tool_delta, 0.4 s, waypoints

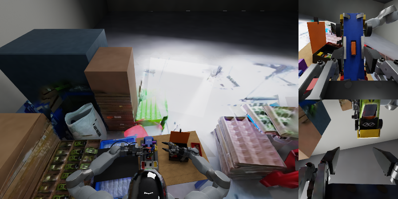R 114 1109 541, -94 -33 14, -3 -30 -95, 67. L -5 1137 499, 100 2 0, 0 -25 -97, 40. Camera 1436, 0 71 71, 100 0 0

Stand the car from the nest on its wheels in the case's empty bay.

R568532517494541495501 L500500500500500500490
